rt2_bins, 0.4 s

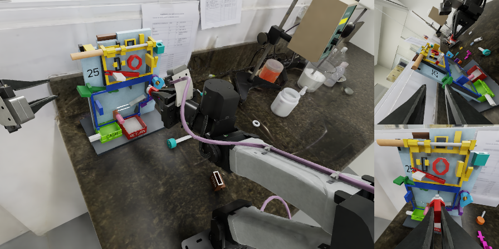R 342 -163 234, 91 38 -19, 39 -92 2, 9. L 367 71 267, 32 -95 -2, -53 -16 -83, 28. Camera -34 6 597, 54 -41 -74, -41 -89 20

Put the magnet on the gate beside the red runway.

0 145 138 130 134 120 130 255 128 128 128 128 128 128 176
